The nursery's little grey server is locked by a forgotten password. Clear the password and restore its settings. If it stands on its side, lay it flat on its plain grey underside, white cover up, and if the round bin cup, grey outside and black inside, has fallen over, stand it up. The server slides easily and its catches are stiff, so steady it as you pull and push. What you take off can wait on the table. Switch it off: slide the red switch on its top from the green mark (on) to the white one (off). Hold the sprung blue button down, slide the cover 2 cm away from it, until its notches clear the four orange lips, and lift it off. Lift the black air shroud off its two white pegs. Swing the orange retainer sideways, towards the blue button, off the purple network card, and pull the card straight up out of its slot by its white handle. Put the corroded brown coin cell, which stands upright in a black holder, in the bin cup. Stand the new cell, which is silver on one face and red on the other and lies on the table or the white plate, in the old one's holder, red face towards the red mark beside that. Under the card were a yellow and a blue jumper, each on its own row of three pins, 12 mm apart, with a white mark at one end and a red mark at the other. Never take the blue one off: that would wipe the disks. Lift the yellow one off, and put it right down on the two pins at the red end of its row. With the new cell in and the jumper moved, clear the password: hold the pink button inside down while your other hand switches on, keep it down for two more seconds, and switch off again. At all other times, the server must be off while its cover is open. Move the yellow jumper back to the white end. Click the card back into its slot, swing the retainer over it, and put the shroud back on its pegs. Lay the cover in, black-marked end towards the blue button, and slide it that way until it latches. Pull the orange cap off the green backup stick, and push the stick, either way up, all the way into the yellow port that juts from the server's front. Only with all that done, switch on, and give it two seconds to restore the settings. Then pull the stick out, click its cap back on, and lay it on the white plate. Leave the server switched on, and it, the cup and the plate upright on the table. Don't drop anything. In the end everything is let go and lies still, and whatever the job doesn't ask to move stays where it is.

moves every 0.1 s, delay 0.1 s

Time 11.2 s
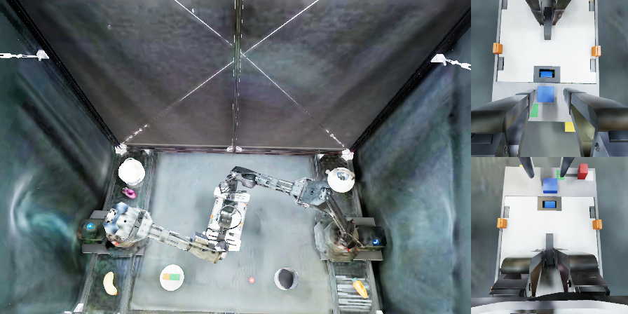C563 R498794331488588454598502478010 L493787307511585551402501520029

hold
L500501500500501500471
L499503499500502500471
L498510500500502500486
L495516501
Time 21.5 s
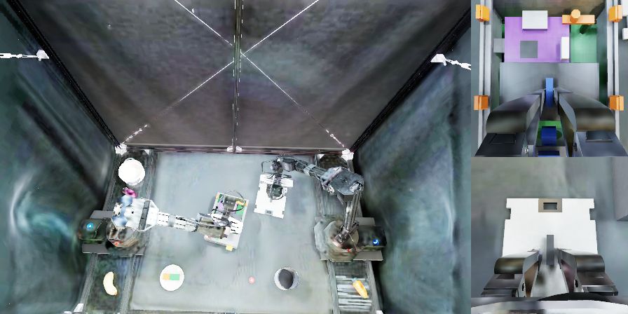C563 R549805352490588453598501480019 L496798324511589543403500524007

L500500499500500500494
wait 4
L501494499500500498494
L502488499500500497494
R500492500501500501500 L502481500
R499483501 L504475500
R499470501502500502500 L504467500
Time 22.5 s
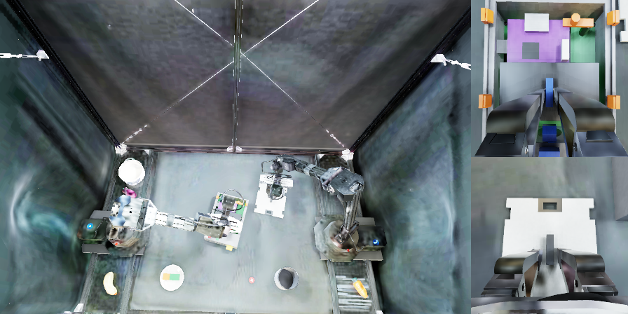C563 R549804352490588453598501480019 L495794324511589544403501523007

R497461502502500502500 L506459499
R484463500505504501500 L506456499
R472468497506508499500 L505456500
R468474494507508499500 L504463500
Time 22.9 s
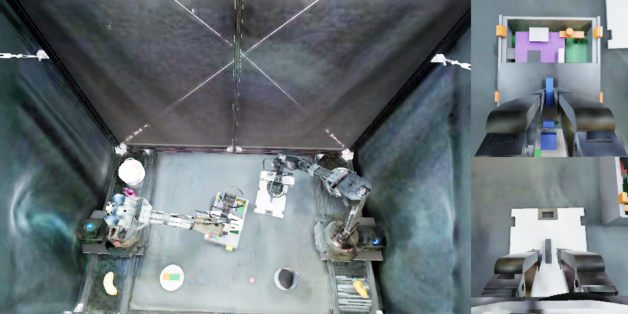C563 R545794351488589456597500474019 L496783324511589543403501523007

R465477493507508499500 L498467501
R462479495508510499500 L493470501
R459479495509511499500 L490470502
R470483496507506500500 L493479502
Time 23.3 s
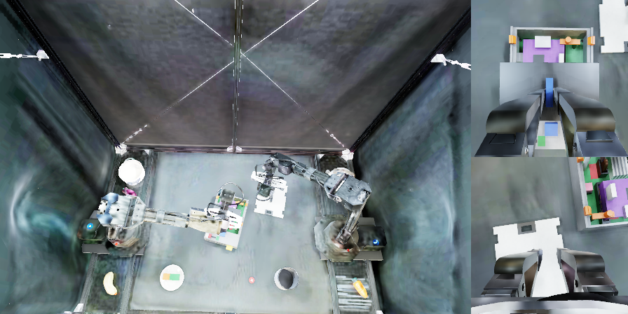C563 R534789348487593465592498462019 L493773324512589543403502523007

R470488496506506500500 L482487503
R466492496507509499500 L469493506
R461495494507511499500 L461494507
R469496494505507500500 L472495506
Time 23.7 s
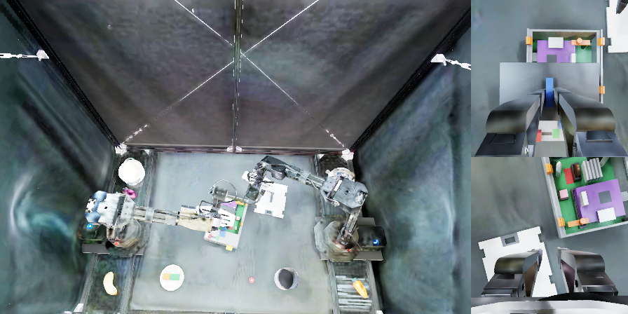C563 R523787346487595473588499452019 L484771325513589543403502524007

R470501495506507499500 L473500507501501500494
R466507496507509498500 L468505508
R461511494507510498500 L462507509
R469507494505506500500 L472505507
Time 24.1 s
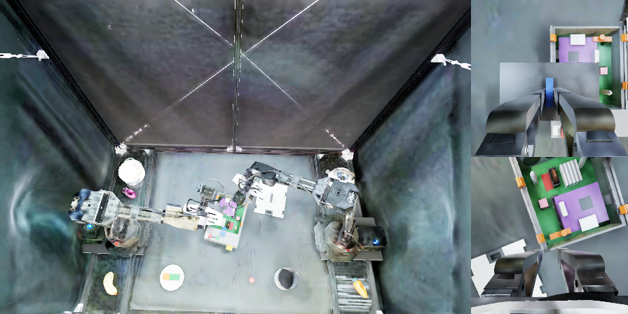C563 R513790344488597481582498442019 L472772327513589543403502525007

R482501498503503501500 L475513507500499501494
R490496502502501502500 L474522506
R494495503 L471527507
R495495503 L481518505
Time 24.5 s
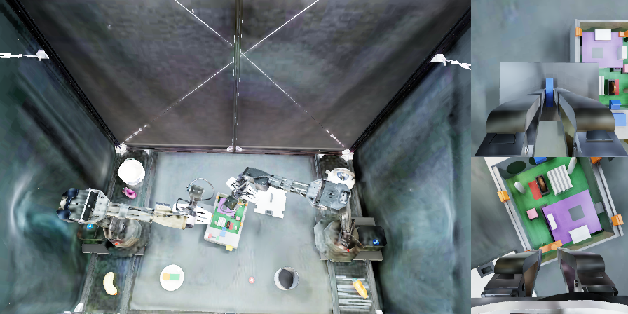C563 R510791343489598483581499441019 L462778328512589543403501524007

R495495503 L485522504
R495495503 L486528504
R496495502 L486531505
R497497502 L488527504
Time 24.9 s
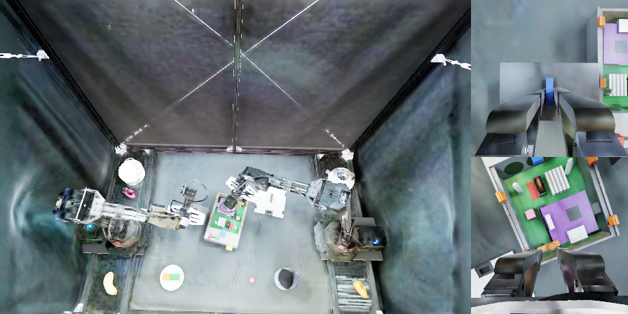C563 R509790343487598484581500441019 L457787329513589543403502524007

R499498501 L492523504
L494521503
L496518503
L496516502
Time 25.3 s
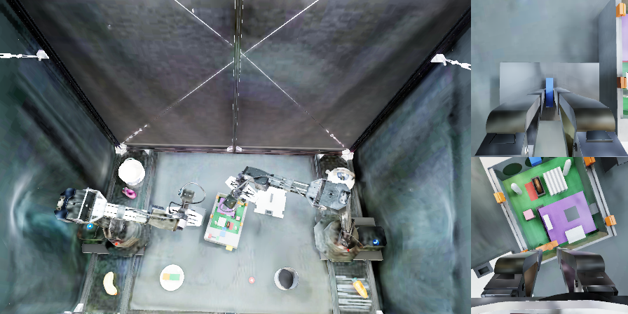C563 R509790343487598484581501441019 L455792329513589543403503524007

L497511502
L499509502
L499510502
L499512502
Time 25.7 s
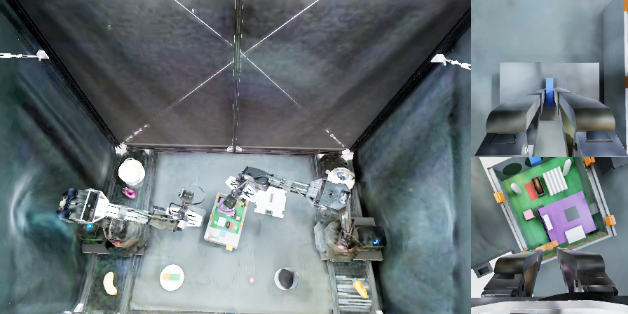C563 R509790343487598484581501441019 L455795329513589543403503524007

L499512502
L498511502
L498508502
L499505502
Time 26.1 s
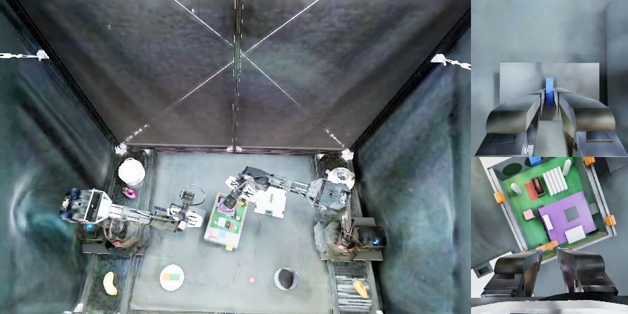C563 R509790343487598484581501441019 L455798330513589543403503524007

L499504502
L499504502
L499503502
L499503502
L499503501
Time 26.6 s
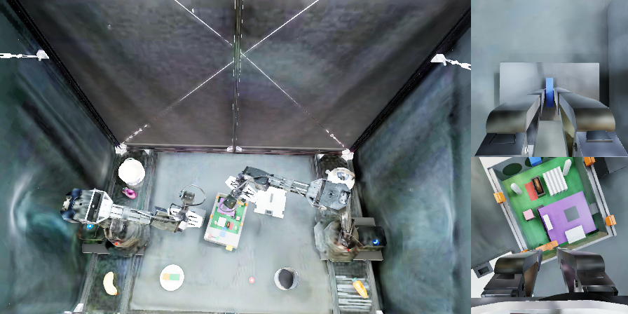C563 R509790343487598484581501441019 L455798330512589544403502524007

L499502501
hold
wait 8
R500510499500500501500 L500499500500500500514
R500520499501501502500 L500500500500500500514
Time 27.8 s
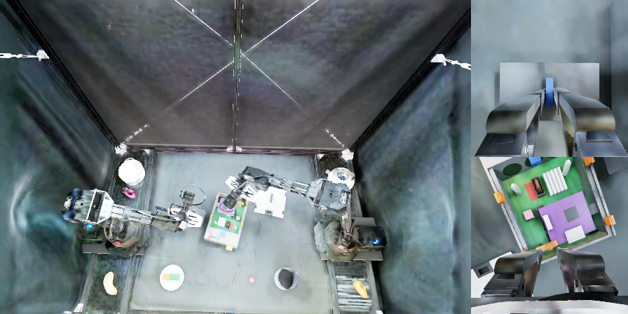C563 R508791343486598484580502440019 L454799330512589544403501524009

R501523499501501500500 L500500500500500501510
R502522498499500498500
R502518498499499497500 L501492500500500499500
R502516497499499497500 L502483500500500498500
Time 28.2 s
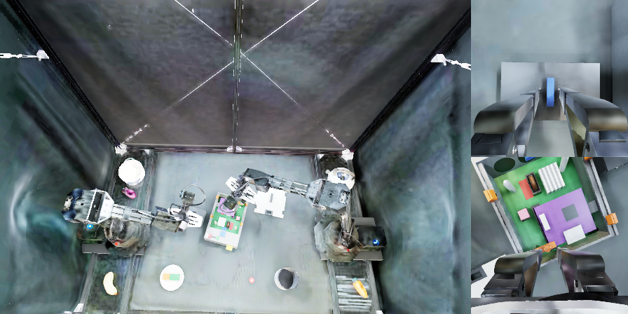C563 R508795344485598485579503439019 L454798330511589544403501524019

R502512497 L506473498501500497500
R503511497 L509468497
R503511497 L520475488
R503511497 L531482480501501499500
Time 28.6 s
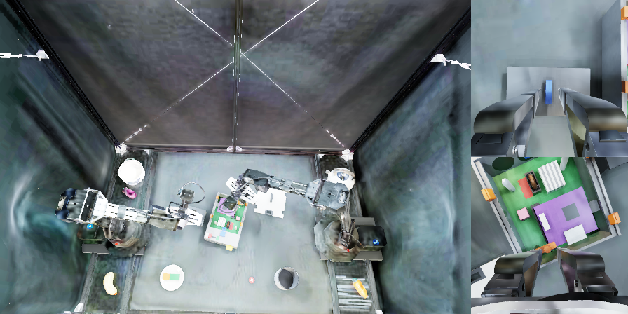C563 R508796344485598485579503439019 L456790330512589545402503522019

R502508497 L535488476
R501506498 L536490475502502499500
R500503499 L537490476
L538490475502501499500
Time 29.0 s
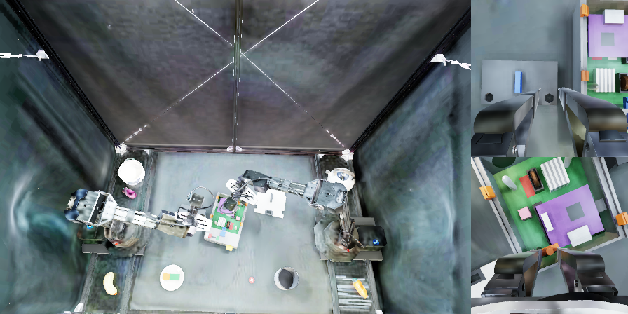C563 R509798343487598484580501440019 L468787322513588546403501524019

L538489475502500499500
L537489474502500499500
L534490476
L534495476502501499500
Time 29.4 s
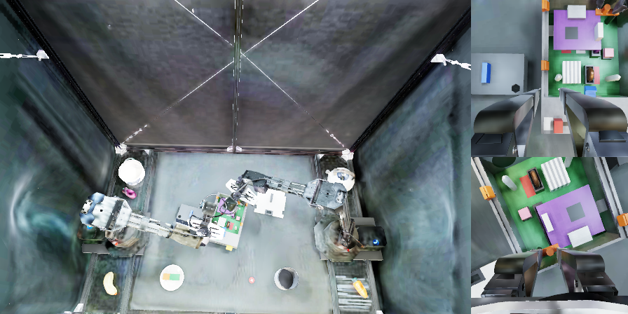C563 R509798343487598485580501440019 L480784315512587549403500524019

L535499476
L537501475502500498500
L527499480
L524502482
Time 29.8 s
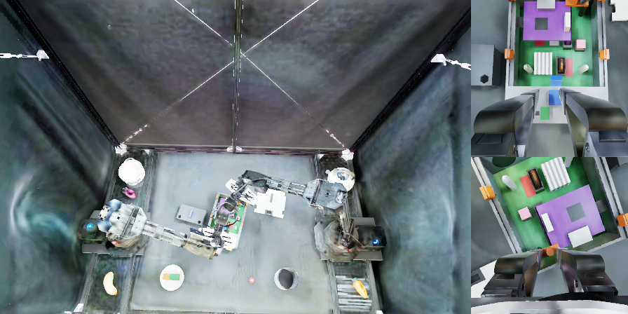C563 R509798343487598485580501440019 L491786308512586550403499524019

L525504482501501498500
L524506483
L520504484502501498500
L515500488
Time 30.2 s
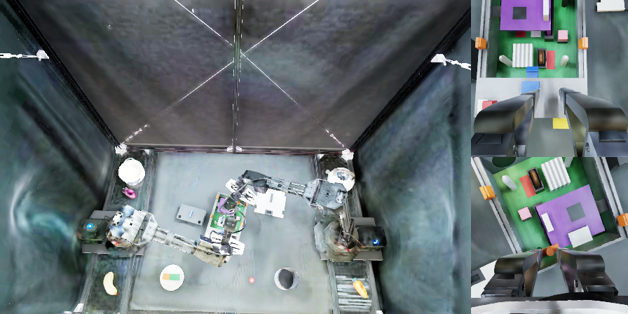C563 R509798343487598485580501440019 L499791304511585552403499524019

L510498491
L506497493
L505497494
L504498494
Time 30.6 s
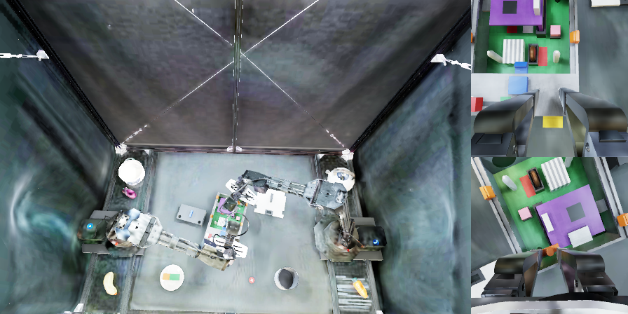C563 R509798343487598485580501440019 L500793303511584553403498523019

L504498495
L503499495
L502499496
L502500496
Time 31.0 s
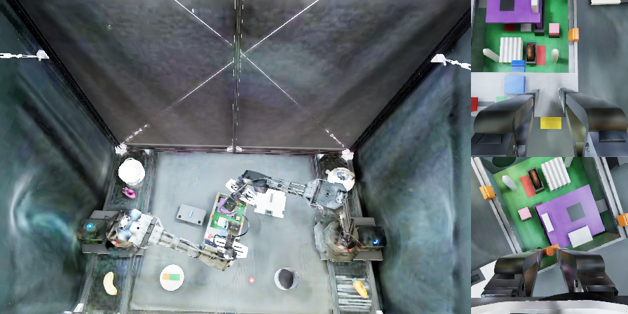C563 R509798343487598485580501440019 L501794303512584552403499523019

L500502495
L498504494
L497506494
L496505494
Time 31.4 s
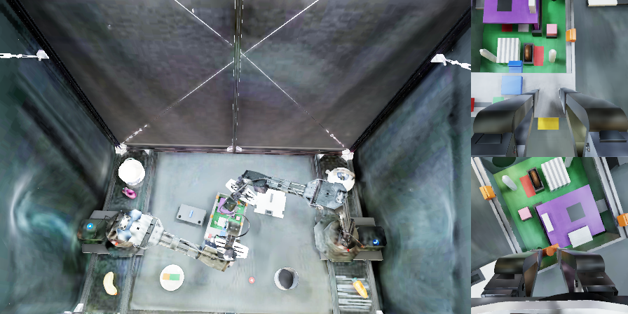C563 R509798343487598485580501440019 L501794303514584553403501524020

L497504494
L497504494
L497505494
L497505494
L497505494
L497505494
L497505494
L497505494
R500500500499500500482 L497505494
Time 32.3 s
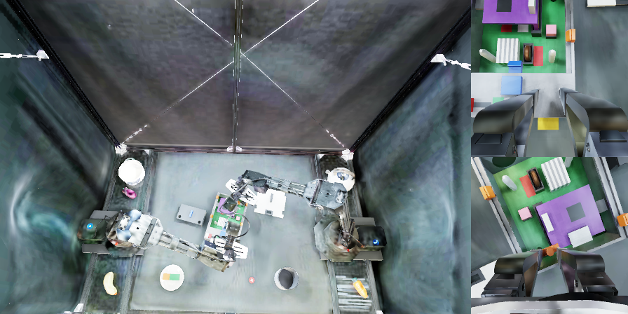C563 R509798343487598485580501440014 L501794303514583553403501524020

R500499500500500500482 L497505494
R500499500500500500491 L497505494
R500500500500500500491 L497505494
R500500500500500500491 L497505494
L497505494
L497505494
L497505494
L497505494
R500499499500493500491 L497505494
R500500497500485500491 L497505494
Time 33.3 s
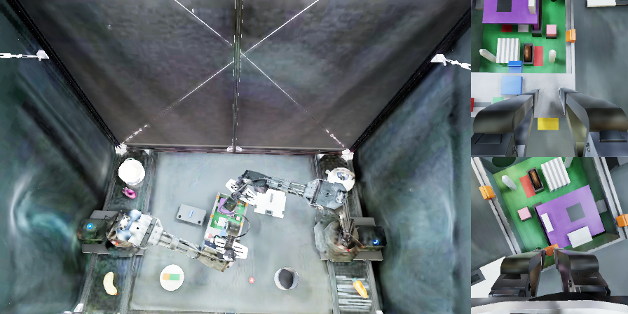C563 R509798343488598484583501445010 L501794303514583553403501524020

R499500497500480500491 L497505494
R498499497500479500491 L497505494
R498500497500479500491 L496505494
R498500497500478500491 L496505494
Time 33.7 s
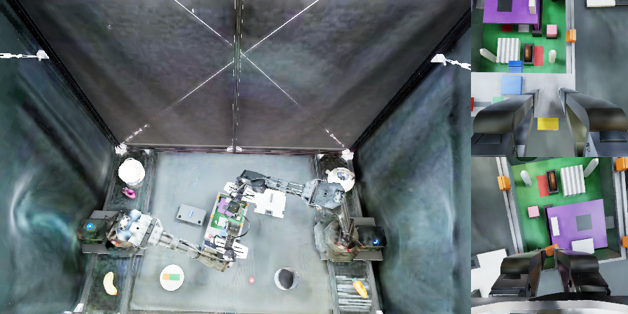C563 R509798341493598481595501469010 L501794303514583553403501524020

R499500497500478500491 L497505494
R499500497500478500491 L496505494
R499500497501479500491 L497505494
R499500497501479500491 L496505494
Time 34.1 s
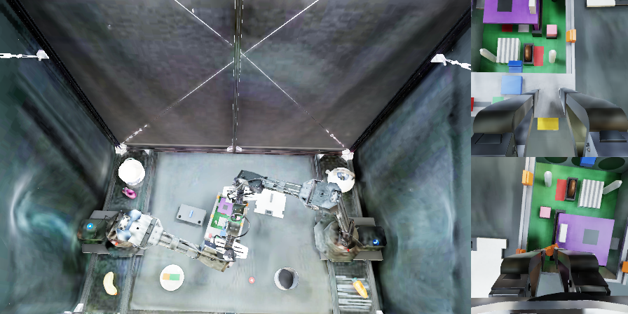C563 R509798340498598479600501493010 L501794303514583553403501524020

R499500498501478500491 L497505494
R499499497501477500491 L496505494
R500500498501478500491 L496505494
R500500497501478500491 L496505494
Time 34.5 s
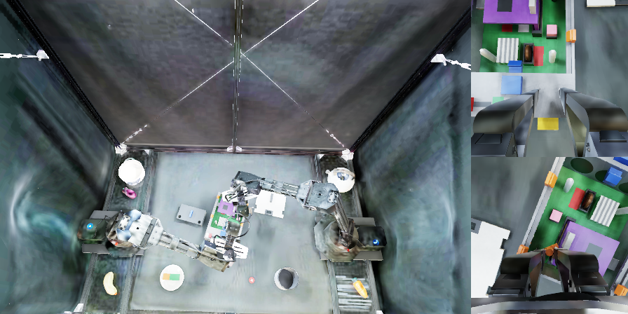C563 R510798339504598480598501520010 L501794303514583553403501524020

R500500498501478500491 L496505494
R500500498501478500491 L496505494
R500500498501478500491 L496505494
R500500498501478500491 L496505494
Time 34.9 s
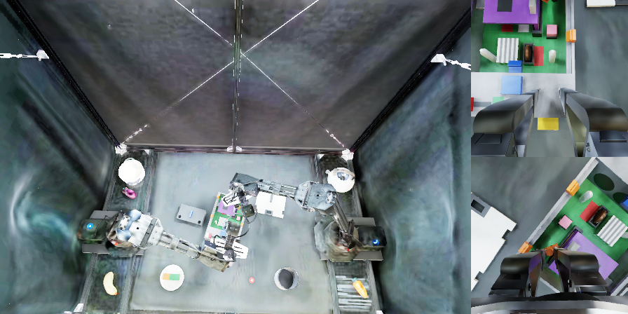C563 R511798338509598481589500546010 L501794303514583553403501524020

R501500498501478500491 L496505494
R500500498501477501491 L496505494
R499500499501485501491 L496505494
R499500500501494500491 L496505494
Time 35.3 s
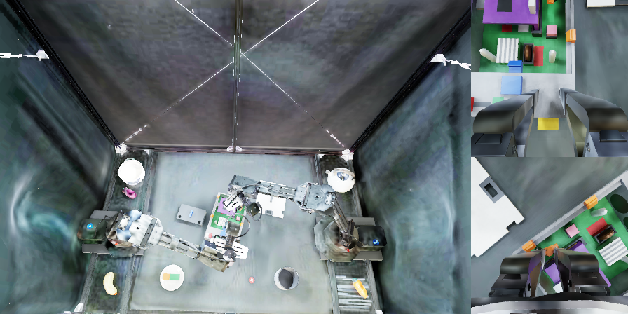C563 R512798338514598484574500567010 L501794303514583553403501524020

R497499500 L496505494
R497500500 L496505494
R498500500 L496505494
R497500500 L496505494
R498500500 L496505494
L496505494
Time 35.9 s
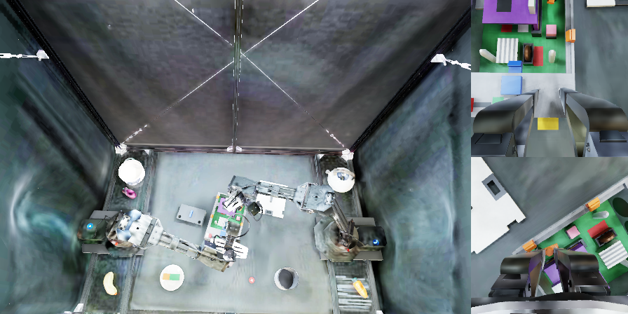C563 R512798338514598485574500567010 L501794303514583553403501524020

R498499500 L496505495
L496505495
L496505495
L496505495
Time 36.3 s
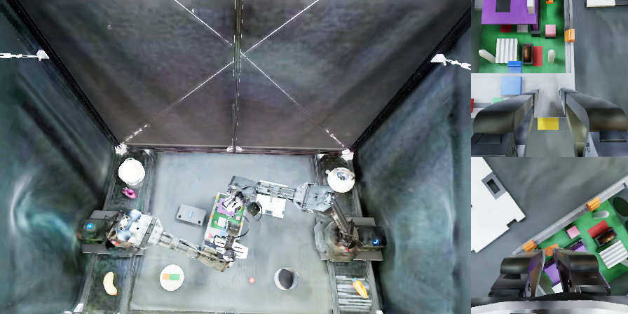C563 R512798338514598485573500568011 L501794303514583553403501524020

L496505495
R500500500500500500514 L496505495
R500500500500500500510 L496505495
R500500499499500500506 L496505495
L496505495
R502501502 L496505495
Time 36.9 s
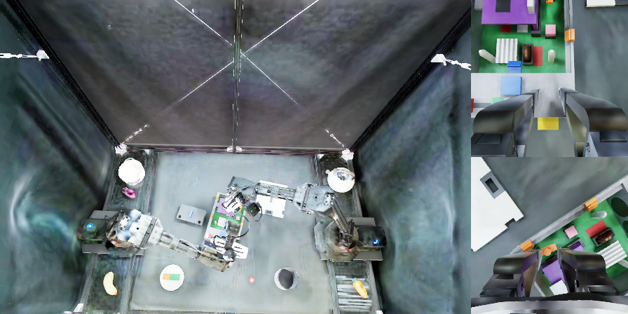C563 R511798337513598485573500568019 L501794303514583553403501524020

R502501502 L496505495
R502501501 L497504495
L496505495
R501490501499503500500 L496505495
R500480501499506500500 L496505495
R497481501498512500500 L496505495
R494485500498515501500 L496505495
R493489499497519502500 L496505495
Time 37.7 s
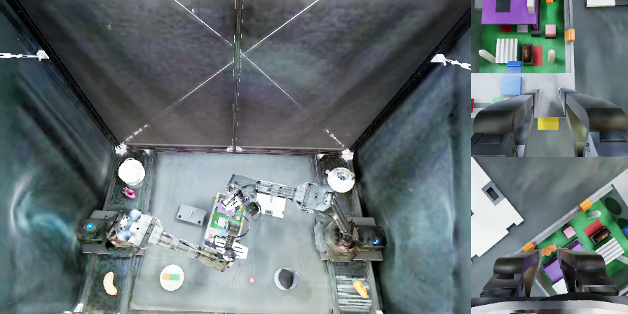C563 R511794337513597480582501557019 L501794303514583553403501524020

R492492499497521502500 L496505495
R491493500497522502500 L496505495
R491493500497522501500 L496505495
R492494499496523501500 L496505495
